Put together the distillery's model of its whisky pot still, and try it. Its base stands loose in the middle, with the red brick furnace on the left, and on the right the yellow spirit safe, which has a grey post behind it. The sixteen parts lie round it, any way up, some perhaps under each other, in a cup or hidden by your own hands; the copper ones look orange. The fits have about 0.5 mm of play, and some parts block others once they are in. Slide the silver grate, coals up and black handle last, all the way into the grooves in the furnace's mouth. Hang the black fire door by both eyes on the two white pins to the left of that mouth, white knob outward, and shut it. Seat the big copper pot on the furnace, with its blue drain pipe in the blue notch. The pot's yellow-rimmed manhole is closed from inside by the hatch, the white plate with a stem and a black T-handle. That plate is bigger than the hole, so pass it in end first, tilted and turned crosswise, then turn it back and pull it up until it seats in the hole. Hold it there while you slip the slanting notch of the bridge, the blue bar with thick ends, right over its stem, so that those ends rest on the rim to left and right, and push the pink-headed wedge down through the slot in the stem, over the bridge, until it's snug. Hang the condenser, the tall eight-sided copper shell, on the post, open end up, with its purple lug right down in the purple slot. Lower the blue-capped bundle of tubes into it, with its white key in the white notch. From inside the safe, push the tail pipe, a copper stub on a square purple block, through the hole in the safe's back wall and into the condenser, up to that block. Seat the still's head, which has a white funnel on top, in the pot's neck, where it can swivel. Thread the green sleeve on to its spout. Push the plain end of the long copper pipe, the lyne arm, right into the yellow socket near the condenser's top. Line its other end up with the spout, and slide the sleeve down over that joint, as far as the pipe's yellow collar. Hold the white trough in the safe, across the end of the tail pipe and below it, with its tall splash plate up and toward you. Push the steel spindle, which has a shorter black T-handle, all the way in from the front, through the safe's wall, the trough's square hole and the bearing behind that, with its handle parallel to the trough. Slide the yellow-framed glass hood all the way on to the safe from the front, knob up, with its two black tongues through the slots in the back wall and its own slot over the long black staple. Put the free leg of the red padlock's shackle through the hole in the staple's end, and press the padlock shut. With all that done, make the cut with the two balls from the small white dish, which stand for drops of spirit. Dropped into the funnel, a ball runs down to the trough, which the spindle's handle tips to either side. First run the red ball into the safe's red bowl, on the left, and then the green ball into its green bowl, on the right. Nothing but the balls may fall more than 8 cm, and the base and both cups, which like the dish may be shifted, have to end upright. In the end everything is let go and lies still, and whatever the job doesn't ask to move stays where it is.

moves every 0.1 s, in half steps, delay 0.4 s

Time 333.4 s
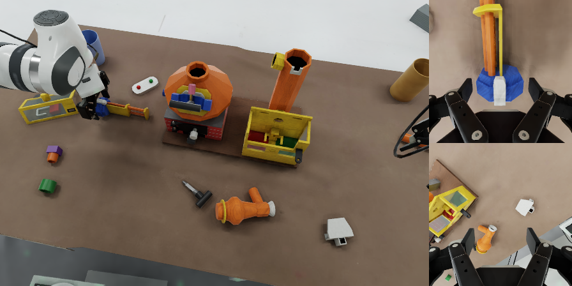C563 R593622298478597512549522416075e593561172 L411691376495600501479500402084e403568272

L502500500500498498460
L502500500500498498460
L504500501500500498460
L502500500500500498460
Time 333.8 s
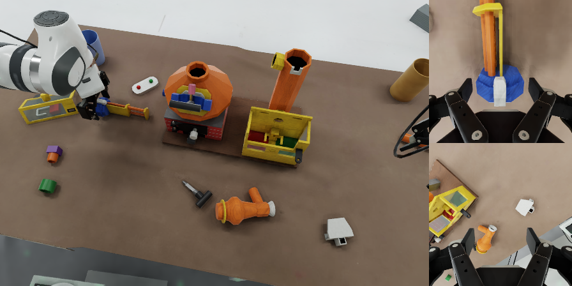C563 R593622298478597512549522416075e593561172 L411692376495600501479500402083e403568272

L502500500500500498460
L502500500500500498460
hold
hold
